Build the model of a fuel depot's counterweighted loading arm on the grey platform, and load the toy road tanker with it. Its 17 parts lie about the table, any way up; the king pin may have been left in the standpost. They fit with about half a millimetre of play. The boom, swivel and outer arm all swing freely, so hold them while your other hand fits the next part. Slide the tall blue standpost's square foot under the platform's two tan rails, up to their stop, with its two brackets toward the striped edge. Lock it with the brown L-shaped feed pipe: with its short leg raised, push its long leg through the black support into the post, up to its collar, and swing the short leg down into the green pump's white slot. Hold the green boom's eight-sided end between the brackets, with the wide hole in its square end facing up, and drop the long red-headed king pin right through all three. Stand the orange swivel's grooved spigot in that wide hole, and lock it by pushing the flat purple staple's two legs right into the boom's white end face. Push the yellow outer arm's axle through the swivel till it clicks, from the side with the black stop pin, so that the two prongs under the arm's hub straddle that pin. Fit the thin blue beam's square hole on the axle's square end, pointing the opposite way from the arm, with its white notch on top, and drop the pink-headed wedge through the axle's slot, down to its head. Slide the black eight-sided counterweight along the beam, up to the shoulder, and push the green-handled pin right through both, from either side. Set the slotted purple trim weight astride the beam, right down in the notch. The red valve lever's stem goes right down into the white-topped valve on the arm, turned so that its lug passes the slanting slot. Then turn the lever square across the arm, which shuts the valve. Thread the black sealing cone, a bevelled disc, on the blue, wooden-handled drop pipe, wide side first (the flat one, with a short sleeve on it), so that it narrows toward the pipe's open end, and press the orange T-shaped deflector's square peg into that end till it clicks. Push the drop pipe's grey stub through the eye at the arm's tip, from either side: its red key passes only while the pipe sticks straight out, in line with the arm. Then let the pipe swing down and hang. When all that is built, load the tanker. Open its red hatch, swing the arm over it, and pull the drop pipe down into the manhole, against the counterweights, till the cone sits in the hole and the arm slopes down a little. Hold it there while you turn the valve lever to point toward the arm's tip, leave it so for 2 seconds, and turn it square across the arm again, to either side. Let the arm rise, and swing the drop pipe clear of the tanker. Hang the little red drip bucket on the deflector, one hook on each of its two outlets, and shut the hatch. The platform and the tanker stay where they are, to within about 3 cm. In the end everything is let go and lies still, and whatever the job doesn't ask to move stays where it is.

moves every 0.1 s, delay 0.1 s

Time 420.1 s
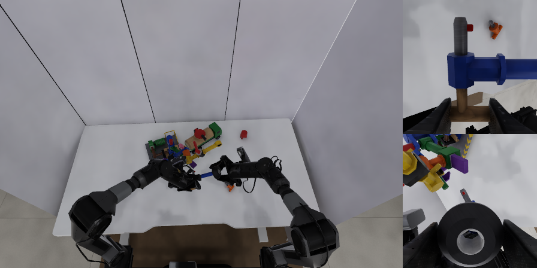C556 R510712348424561523548576455056 L490726336553585499585447500034

R502503504
R501502503 L498499503
R500502502 L498499503
R500502502 L498499503
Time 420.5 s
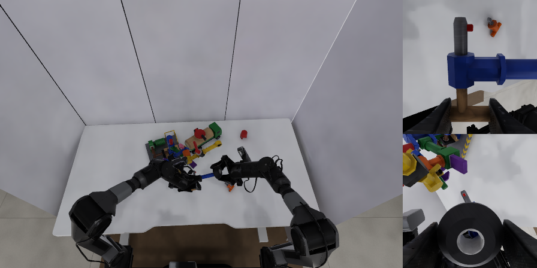C556 R511712348424561523548576456056 L491726336553585499585447499034

R500501502 L498500503
R500501502 L499499503
L499500502
L499500502
hold
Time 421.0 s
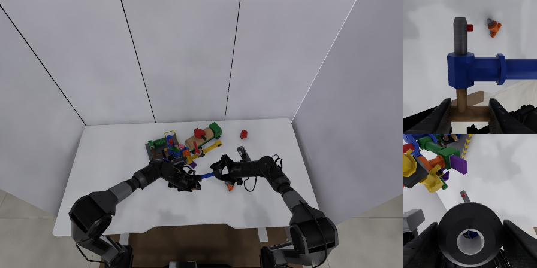C556 R511713348424561522548576456056 L490726336553585499585447499034

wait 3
R502501497
R504501495
R504502495
R503502495
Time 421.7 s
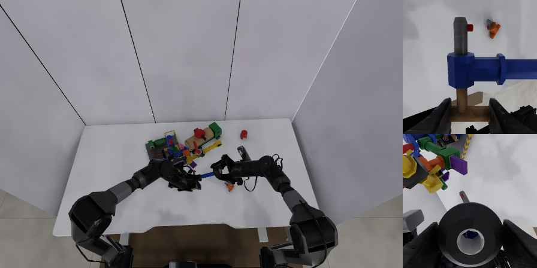C556 R511713348424561521549576456056 L491726337553585500585447500034

R502501495
R502500496
R502499496
R501499497
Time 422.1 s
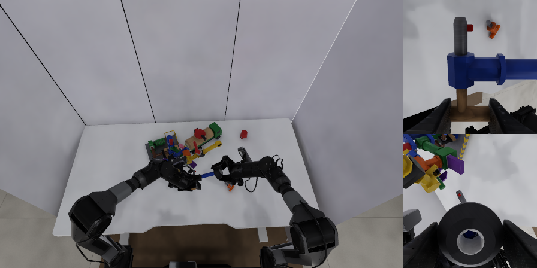C556 R512713348424562521549575456056 L491726337553585500585447500034

R500499498
hold
hold
hold
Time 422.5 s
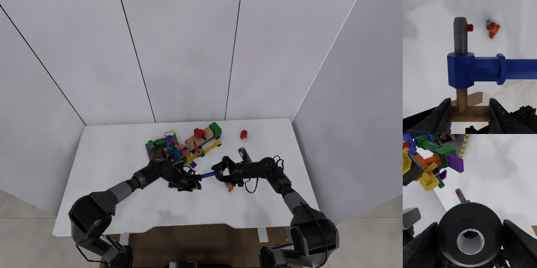C556 R512713347424562521549575456056 L491726337553585500585447500034

hold
R499499501500501500490
R498498501
R498498502
R499499502
R499499502
R500499502
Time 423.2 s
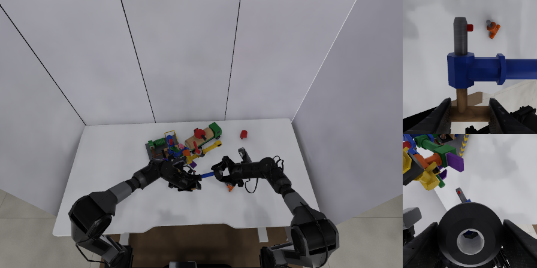C556 R512713347424562521548575455056 L491726337553585500585447500034

R500499503
R500499502
R500499502
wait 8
R499501500
R498501500500501500490
R498502500
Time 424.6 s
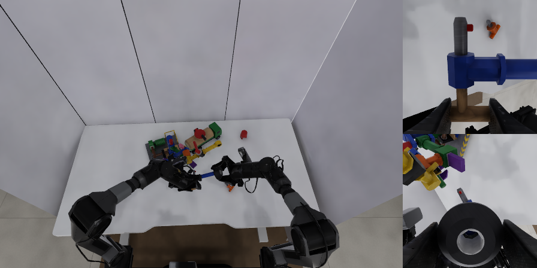C556 R511713347424562521548575456056 L491726337553585500585447500034

R497503500
R497504499
R497504499
R496505499
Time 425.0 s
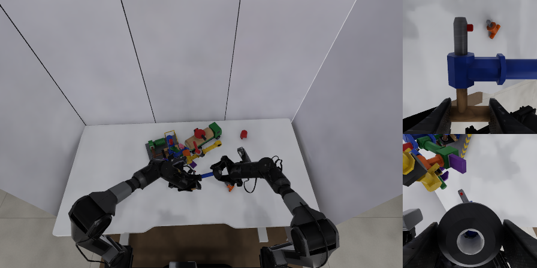C556 R511713348425562523549576456056 L491726337553585500585447500034

R495506498
R494507498
R492508497
R491509497497500501490
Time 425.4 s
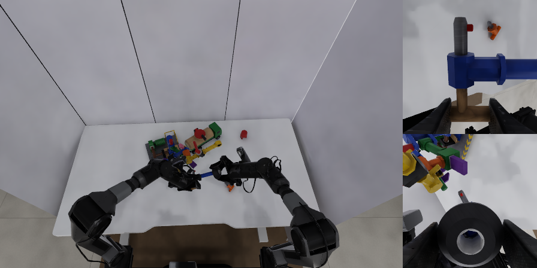C556 R510713348425562524549576457056 L490726337553585500585447501034

R490510496497499501490
R489510497497500501490
R490509497
R491509497
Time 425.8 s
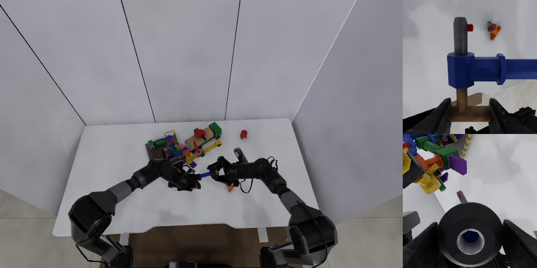C556 R507715348425562524549575456056 L490726337553585500585447501034

R491508496
R490509497
R491509496
R491508497
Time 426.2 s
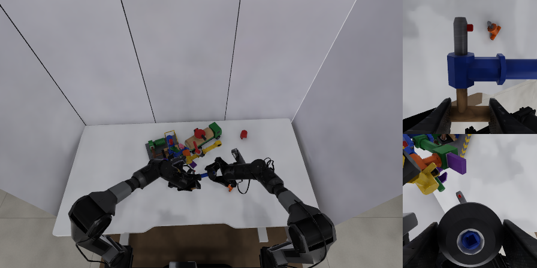C556 R505716348425562523549575456056 L490726337553585500585447500034

R491508497
R491508497
R491508497
R490508497
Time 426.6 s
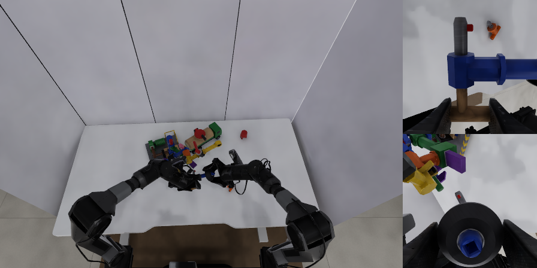C556 R503718348425562523549575456056 L490726337553585500585447500034

R491508497
R491508498
R491508498
R491508498
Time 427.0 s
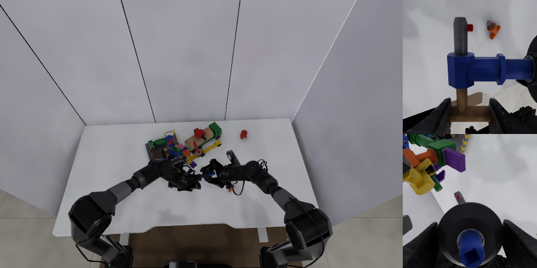C556 R500719348425562523549575456056 L490726337553585500585447500034

R492507498
R493507498
R495505498
R497504498
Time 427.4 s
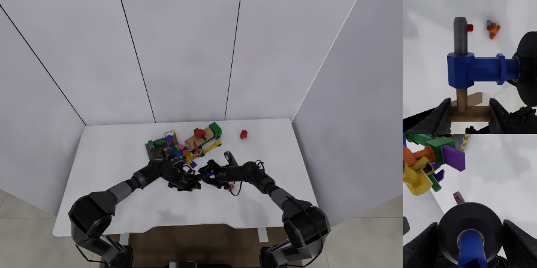C556 R498720348425562523549575456056 L490726337553585500585447500034

R498504498
R498504498
R498504498
R498503498
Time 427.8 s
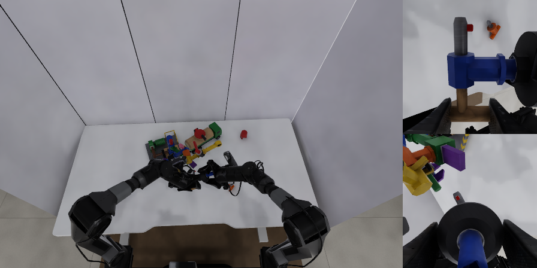C556 R498721348425562523549575456056 L490726337553585500585447500034

R499502498
R500502499
R501502500
R501502500
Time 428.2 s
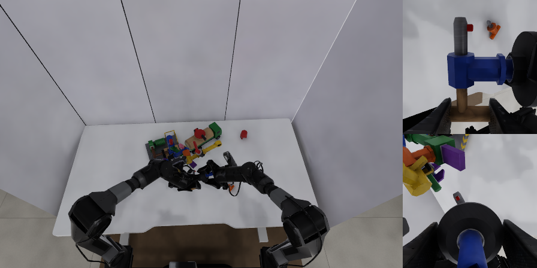C556 R498721348425562523548575455056 L490726337553585500585447500034

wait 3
R501501500500500500516
R501501500500499500516
R501501500500499500514
hold
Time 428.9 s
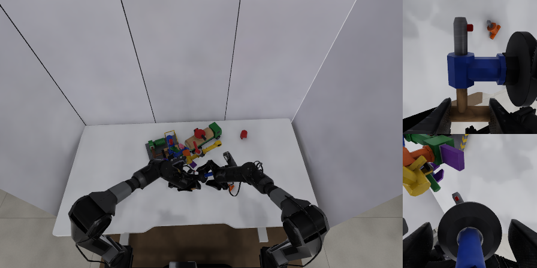C556 R498721348425562523549575455070 L490726337553585500585447500034

hold
hold
hold
hold
hold
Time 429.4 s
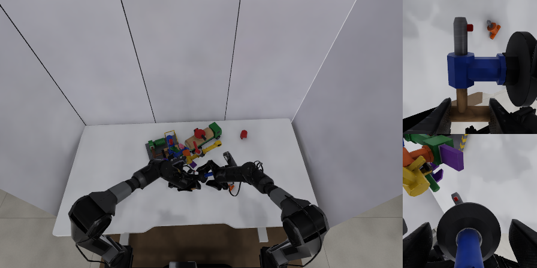C556 R498722347425562522549575456071 L490726337553585500585447500034

hold
hold
R509492498
R519484495
R524480495507499496500
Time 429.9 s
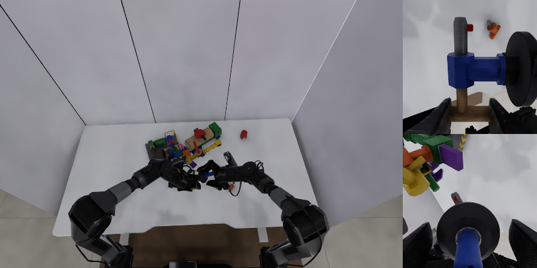C556 R499721347424562522548575455071 L490726337553585500585447500034

R524480494512498491500
R519485496517497488500
R515488499519497486500
R513490501521498486500
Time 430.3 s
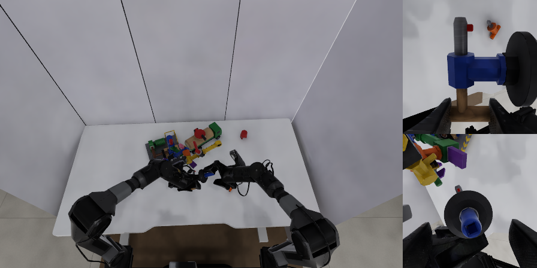C556 R506715345430566527558575468071 L490726337553585500585447500034

R511490503522498486500
R511489504523498487492
R511489505523498487492
R512488505524497488495
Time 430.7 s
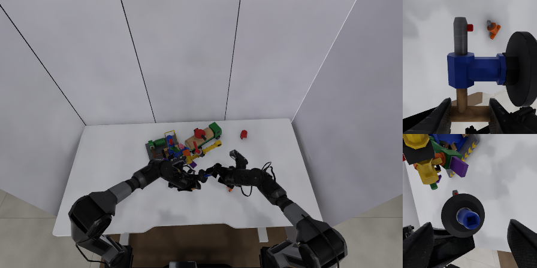C556 R509713345439569539570570487064 L490726337553585500585447500034

R512487505524497489500
R511487504525497489500
R510487504525496489500
R511487505525496489500
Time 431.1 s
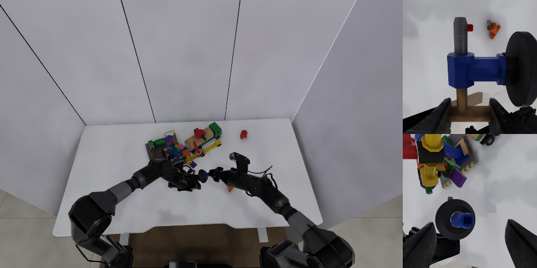C556 R513712346446567551580560506063 L490726337553585500585447500034

R510487505525495490500
R510488504525494490500
R509488504525494490500
R509489503525493491500
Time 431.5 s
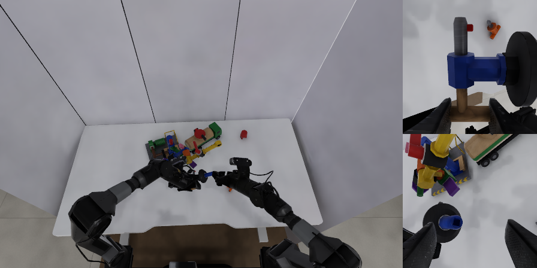C556 R517711346451562561586547522063 L490726337553585500585447500034

R509490503525493491500
R509492502525492491500
R509493502525492490500
R509495502524492488500
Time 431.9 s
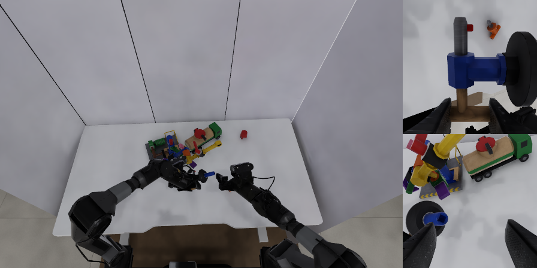C556 R521712347453553571588526539063 L490726337553585500585447500034

R509497502524492487500
R509500502523493486500
R510503503522494486500
R513507503520494485500
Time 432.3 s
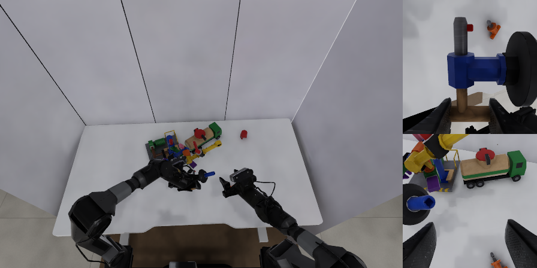C556 R525715346454546576586502551063 L490726337553585500585447500034

R513511503519493484500
R514521503516490483500
R514528502514488483500
R507521501509490489500
